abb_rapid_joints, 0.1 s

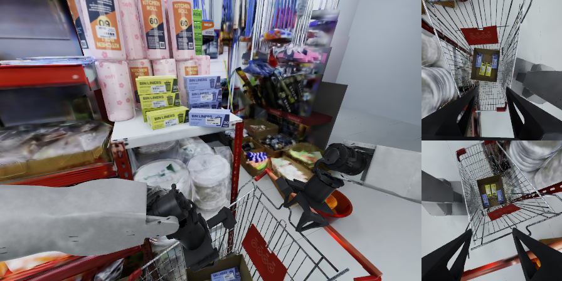R joints -91 -67 93 117 -33 -44 64, 487 -180 -196, 0 38 -93, 100 0 0, 78. L joints 102 57 -111 -131 90 54 -3, 412 66 -241, 13 -37 -92, -95 -32 0, 58. Torso joints -363. Base. Camera 148 61 223, 89 0 -45, -1 -100 0
T_ROB_R: MoveAbsJ [-91.4,-67.2,93.0,116.8,-32.6,-43.8,64.1], vmax, fine, tool0;
T_ROB_R: g_MoveTo 77.5;
T_ROB_L: MoveAbsJ [102.0,57.0,-111.4,-131.3,89.9,54.2,-3.4], vmax, fine, tool0;
T_ROB_L: g_MoveTo 57.6;
Set_torso [-363.1];
Set_base [0.0,0.0,0.0];

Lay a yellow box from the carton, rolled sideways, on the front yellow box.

T_ROB_R: g_MoveTo 78.4;
T_ROB_L: g_MoveTo 59.7;
Set_base [8.5,4.6,-0.5];
